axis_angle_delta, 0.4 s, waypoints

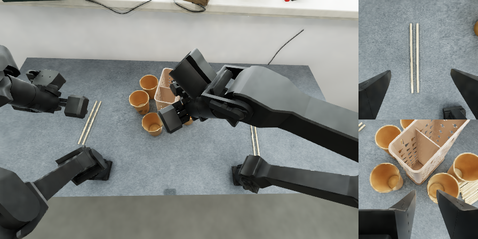R 180 -26 171, 40 31 -86, 56 -82 -3, 28. L 175 342 125, 24 -3 -97, -9 -100 1, 86. Camera -27 -2 546, 41 -3 -91, 4 -100 5

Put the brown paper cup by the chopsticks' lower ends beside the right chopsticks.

right position: 0.4 -1.3 -5.4; rotation: -0.61 -0.07 0.79 22.2; gripper: 2.8
left position: 0.0 0.0 0.0; rotation: 0.67 0.56 0.48 0.1
